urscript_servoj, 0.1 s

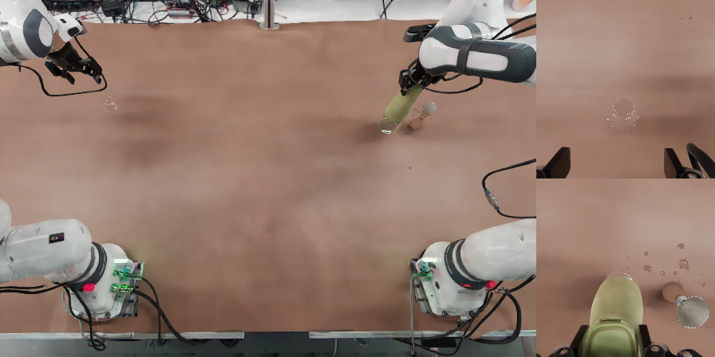R joints 7 -2 3 -131 2 130 -1, 501 -427 219, -2 2 -100, 18 -98 -2, 44. L joints 12 14 -4 -118 0 133 7, 575 615 170, 0 0 -100, 1 -100 0, 81. Camera -87 14 1043, 34 0 -94, 0 -100 0
servoj([0.1278, -0.0299, 0.0475, -2.2912, 0.0309, 2.2765, -0.0130]) # right
rq_move(124) # right
servoj([0.2037, 0.2418, -0.0706, -2.0616, 0.0068, 2.3255, 0.1212]) # left
rq_move(12) # left

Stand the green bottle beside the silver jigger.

servoj([0.1296, -0.0177, 0.0501, -2.2945, 0.0024, 2.3077, 0.0011]) # right
rq_move(63) # right
rq_move(13) # left
